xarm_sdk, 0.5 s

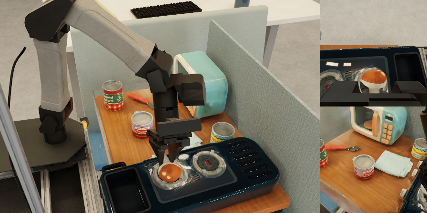R 253 -201 82, -8 -54 -84, -100 5 6, 20. Camera 52 -715 692, 26 74 -62, 95 -33 1
arm.set_servo_cartesian([253.1, -200.7, 82.1, 175.9, -32.5, -90.8])
arm.set_gripper_position(226)

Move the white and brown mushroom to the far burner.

arm.set_servo_cartesian([371.8, -203.8, 89.2, 178.8, -34.1, -89.4])
arm.set_gripper_position(92)
